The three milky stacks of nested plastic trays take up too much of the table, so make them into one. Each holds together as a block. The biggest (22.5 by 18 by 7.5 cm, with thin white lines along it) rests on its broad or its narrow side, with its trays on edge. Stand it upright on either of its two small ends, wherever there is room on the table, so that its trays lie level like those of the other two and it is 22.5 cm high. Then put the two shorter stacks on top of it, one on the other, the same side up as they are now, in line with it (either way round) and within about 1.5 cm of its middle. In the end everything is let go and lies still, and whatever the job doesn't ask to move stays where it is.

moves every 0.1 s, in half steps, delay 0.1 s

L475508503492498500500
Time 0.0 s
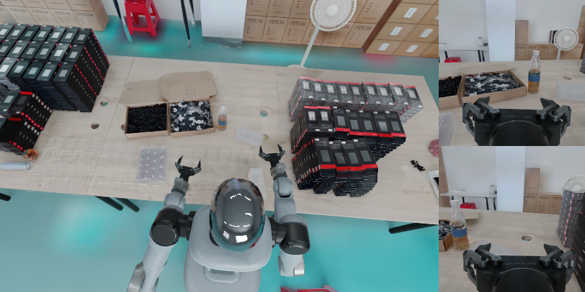C562 R573800414492525597600499508102e579796252 L461800392520527594598502479102e421775233

L452516505482494501500
L435512511480492503500
L432510514479492501500e460502531
L435512511480494503500e453498535
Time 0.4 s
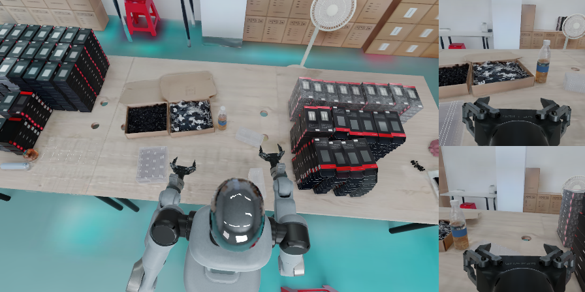C562 R573800414492525597600499508102e579796252 L451804392516540590599500483102e419776235

L433512512480494503500
L432516511477492503500
L433514512480492503500e423478548
L433514512479494501500e370430559
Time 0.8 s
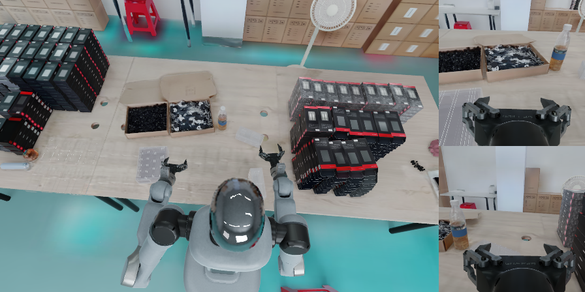C562 R573800414492525597600499508102e579796252 L438808394511554583599498488102e410775243

L426524508476494504500
L428522507477494506500
L431524507476492504500e406410562
L426522508476492504500e413404566
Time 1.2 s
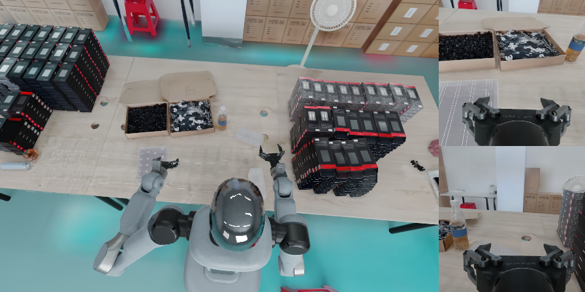C562 R573800414492525597600499508102e579796252 L425811396507567574600497493102e388761255

L426520508479494504500
L426524508477492503500
L429524508477492503500e452416562
L435518508480494506500e459418558
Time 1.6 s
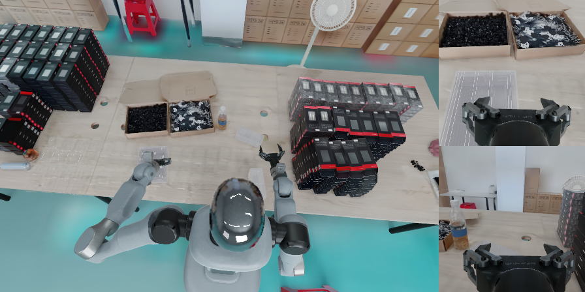C562 R573800414492525597600499508102e579796252 L412816397504578562600497498102e375745267

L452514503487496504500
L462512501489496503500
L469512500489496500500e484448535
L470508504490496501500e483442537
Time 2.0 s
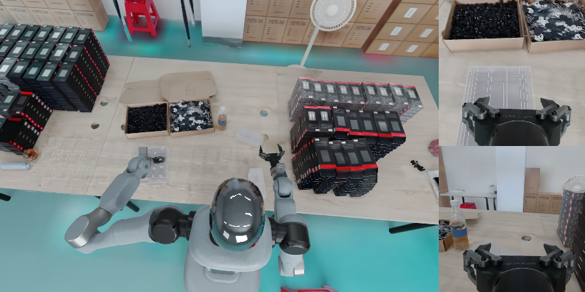C562 R573800414492525597600499508102e579796252 L404818398500584554600499501102e370734275

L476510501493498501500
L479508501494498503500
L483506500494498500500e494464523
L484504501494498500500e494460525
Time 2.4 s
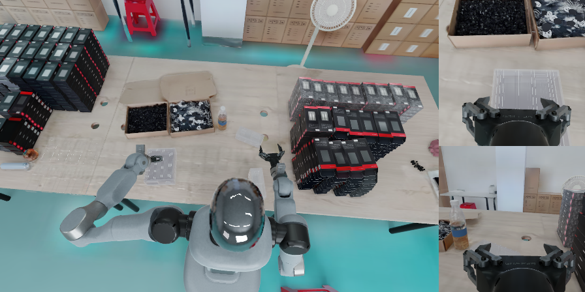C562 R573800414492525597600499508102e579796252 L399819398499587550600500503102e368727280

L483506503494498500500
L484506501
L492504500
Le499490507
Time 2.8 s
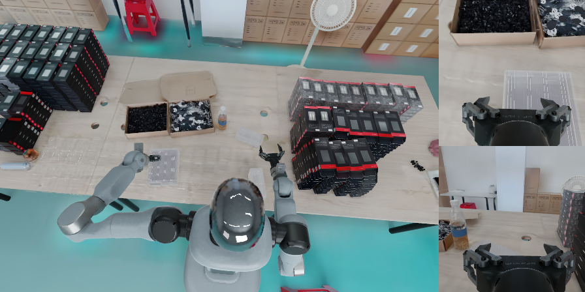C562 R573800414492525597600499508102e579796252 L396820399498588547600500504102e367722283

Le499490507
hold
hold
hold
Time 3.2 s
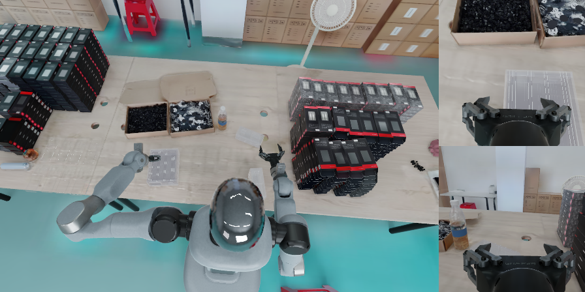C562 R573800414492525597600499508102e579796252 L396820399498588547600500504102e367720285

L517502526
L531506551
L518504538
L514508534
L527514544
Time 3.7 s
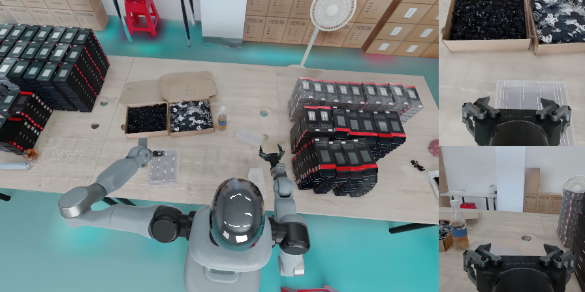C562 R573800414492525597600499508102e579796252 L401821406499588548600499504102e368712298

L534508562
L517510537
L515514538
L525520551
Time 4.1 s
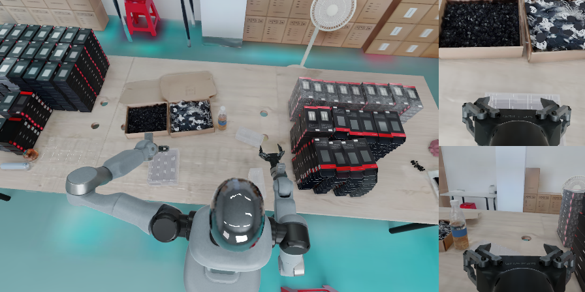C562 R573800414492525597600499508102e579796252 L407823416499588547600499504102e373703315

L528516557
L510534541
L500552531
L496554513
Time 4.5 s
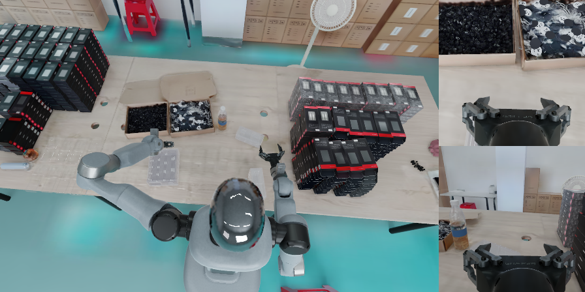C562 R573800414492525597600499508102e579796252 L412828425499588547600499503102e379701328

L494544503
L496526479
L499508462
L503502441
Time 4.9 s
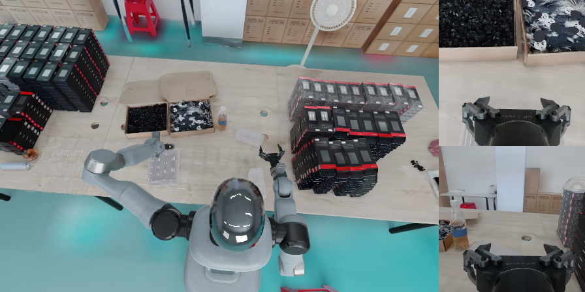C562 R573800414492525597600499508102e579796252 L411835423498588548600500504102e380704330

L507500428
L507504439
L509504438
L507498434
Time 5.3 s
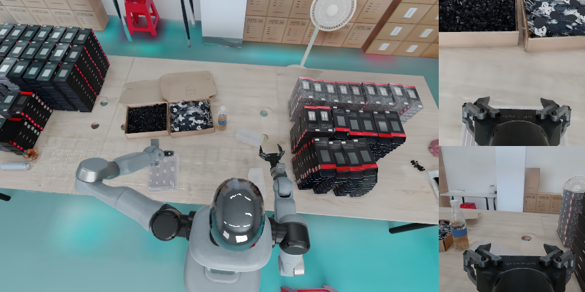C562 R573800414492525597600499508102e579796252 L412835413498588548600500504102e376705322

L506502432
L510504434
L506500441
L507502442
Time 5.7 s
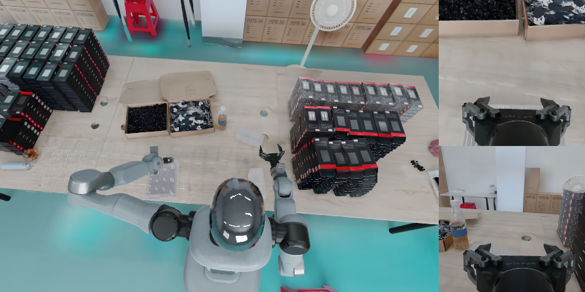C562 R573800414492525597600499508102e579796252 L412835401498588548600500504102e371707312

L507502453
L507500465
L504502470
L503502475
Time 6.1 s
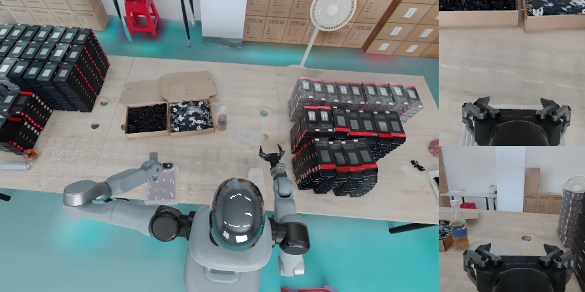C562 R573800414492525597600499508102e579796252 L413835393498588548600500504102e368710302

L503502477
L502502479
L502502479
L502504479
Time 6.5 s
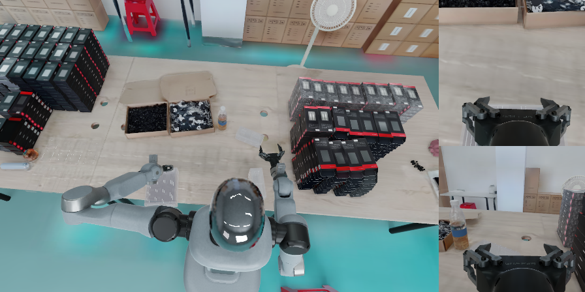C562 R573800414492525597600499508102e579796252 L413835389499588548600500504102e367712297

L503504483e499504490
L501504487
L500504492
L500502494
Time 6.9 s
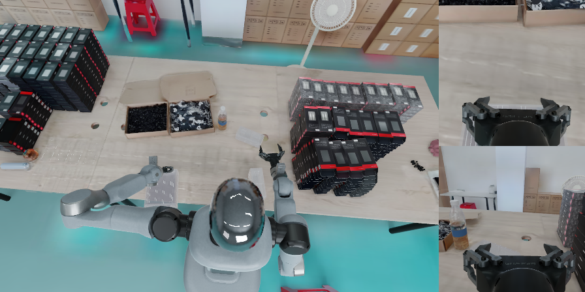C562 R573800414492525597600499508102e579796252 L413835388499588548600500504102e367713295

L500502494
L500502494
L500502494
L499502496
L500502497
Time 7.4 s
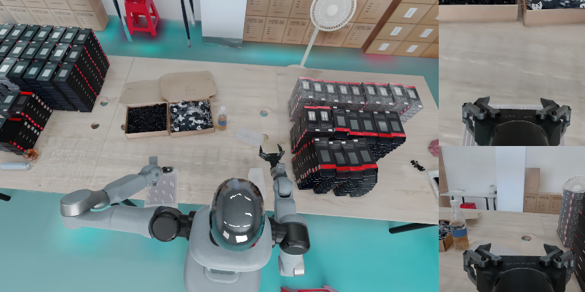C562 R573800414492525597600499508102e579796252 L413835387499588548600500504102e367714294

hold
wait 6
L500472500
L499440504499500501500
L494414497510508513500
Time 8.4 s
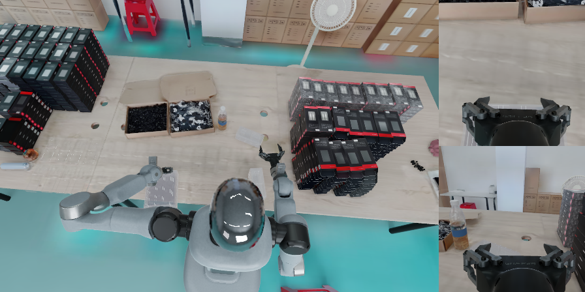C562 R573800414492525597600499508102e579796252 L412833385498589545600501504102e367716290

L490408484518514521500
L493432459520518523500
L492448455521520524500
L492460443517520526500e517470410
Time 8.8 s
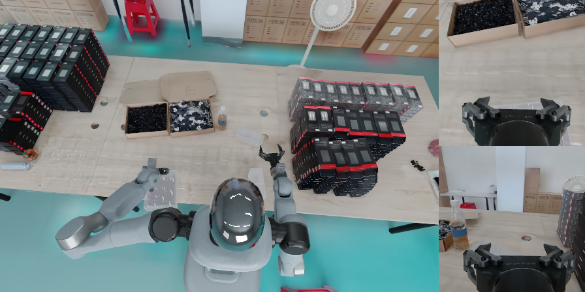C562 R573800414492525597600499508102e579796252 L408818381489582556598517494102e369723268

L489458446518520527500e516446422
L487458448520520528500
L486464443518520527500
L488462445517520526500
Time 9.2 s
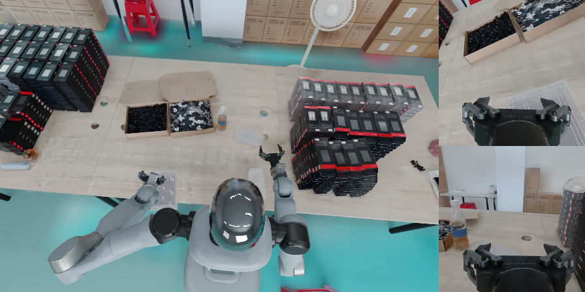C562 R573800414492525597600499508102e579796252 L404809368481569570590541483102e375714248

L483462443517518528500e554456404
L483464443517518528500e563460404
L483468441517518526500
L480470443517518526500
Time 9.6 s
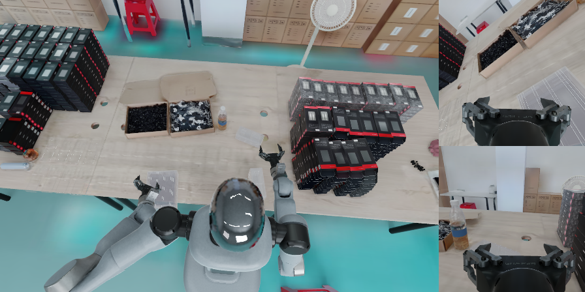C562 R573800414492525597600499508102e579796252 L401802359479556580578559479102e384706232

L476472442517518528500e570458431
L478480441515518530500e577482424
L478488441517516528500
L483498443518518530500
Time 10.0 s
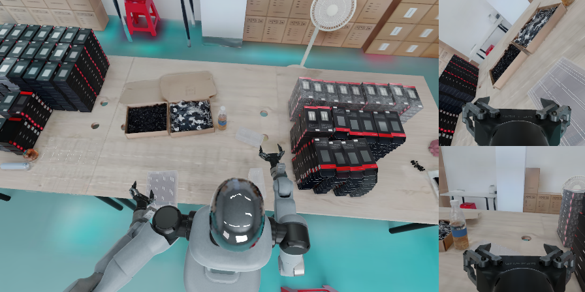C562 R573800414492525597600499508102e579796252 L398796348482541590561576478102e396698220

L486514438515518530500e558528448
L492530438517516528500e568558438
L492540441517514528500
L500554446514514526500
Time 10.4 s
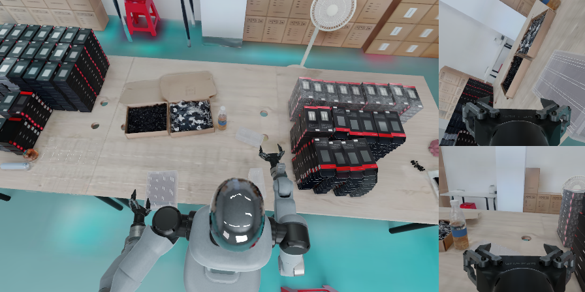C562 R573800414492525597600499508102e579796252 L398797337488525596540590482102e406703211

L504562451513514524500e534582478
L504556462511512520500e535576479
L503558466510508516500
L510562468510510516500
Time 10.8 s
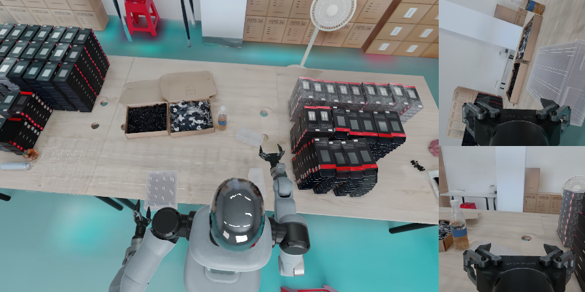C562 R573800414492525597600499508102e579796252 L400808328495514599524596488102e411717208

L514570466508510517500
L504552476506506511500
L506552480504504510500
L516558479507506513500
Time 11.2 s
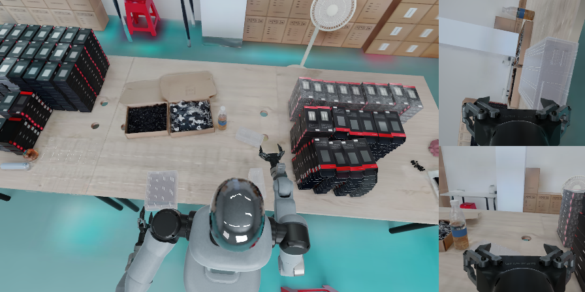C562 R573800414492525597600499508102e579796252 L403818322500508600514599493102e413730209

L517566477507506513500
L509554480504506510500
L504542484504504507500
L506536489503504506500
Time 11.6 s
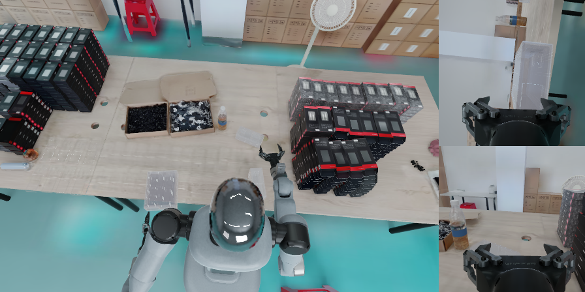C562 R573800414492525597600499508102e579796252 L407829318505502600506600497102e414741211

L507532490503504506500
L504526493503502506500
L503522494
L504518496501502504500
